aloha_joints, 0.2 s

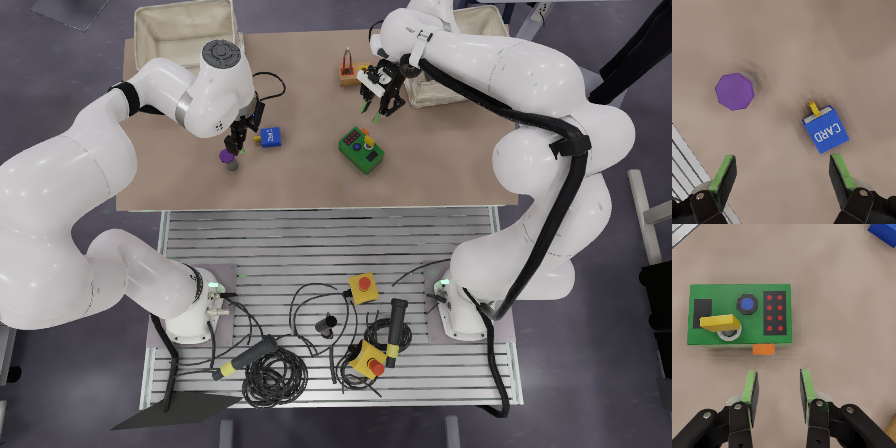R joints -7 14 29 -113 24 110 -122, 464 -122 87, -36 36 -86, 71 70 0, 42. L joints -35 -21 4 -142 8 121 -101, 376 211 123, 6 6 -100, 93 -38 3, 81. Camera -141 -26 1069, 28 0 -96, -1 -100 -1
[-0.613, -0.373, 0.066, -2.486, 0.148, 2.119, -1.767, 0.99, -0.123, 0.241, 0.506, -1.970, 0.411, 1.920, -2.132, 0.51]

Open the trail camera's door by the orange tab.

[-0.613, -0.373, 0.066, -2.486, 0.148, 2.119, -1.767, 1.00, -0.171, 0.249, 0.501, -2.000, 0.481, 1.873, -2.213, 0.51]
